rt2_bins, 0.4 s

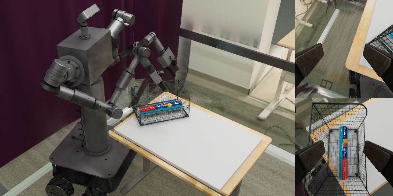R 366 137 212, 41 30 -86, 60 -80 0, 78. L 373 432 148, 58 -1 -81, 0 -100 1, 78. Camera 857 -1477 1270, -28 78 -56, 94 34 0

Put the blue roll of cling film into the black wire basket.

1 128 128 128 128 128 128 0 128 128 128 128 128 128 0
